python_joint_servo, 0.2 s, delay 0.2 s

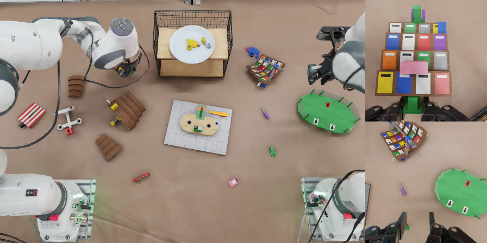R joints 1 -32 14 -149 10 119 9, 361 -408 281, 0 0 -100, 0 -100 0, 35. L joints 1 27 -29 -119 36 141 -109, 538 276 73, 12 15 -98, 82 -57 2, 22. Camera -41 28 1065, 32 2 -95, -1 -100 -3
right.servo_j([0.026, -0.563, 0.249, -2.597, 0.176, 2.074, 0.164])
right.gripper.move(0.035)
left.servo_j([0.025, 0.466, -0.514, -2.079, 0.632, 2.460, -1.897])
left.gripper.move(0.022)

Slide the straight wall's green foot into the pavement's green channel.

right.gripper.move(0.036)
left.servo_j([0.118, 0.174, -0.633, -2.233, 0.485, 2.476, -1.599])
left.gripper.move(0.000)
